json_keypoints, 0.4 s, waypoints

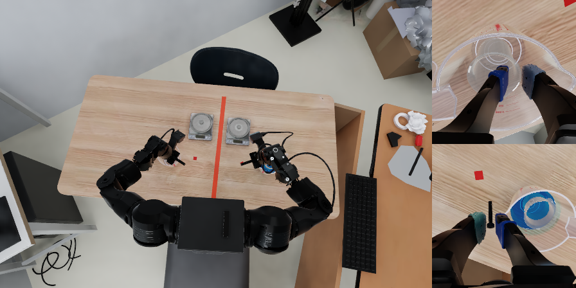R 264 -166 128, 13 11 -99, 38 -92 -5, 7. L 270 181 63, 1 -12 -99, -51 -85 10, 14. Camera -7 -4 1182, 30 0 -96, 5 -100 1
{"right": {"points": [249.3, -178.8, 246.5, 259.3, -153.2, 128.9, 269.5, -177.9, 127.5]}, "left": {"points": [268.5, 195.5, 182.5, 261.5, 166.0, 65.1, 278.9, 195.1, 61.7]}}

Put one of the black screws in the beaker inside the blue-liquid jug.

{"right": {"points": [260.6, -227.0, 255.4, 262.1, -214.3, 135.6, 267.6, -233.5, 135.3]}, "left": {"points": [267.9, 195.4, 181.9, 260.8, 166.2, 64.5, 278.1, 195.0, 61.2]}}
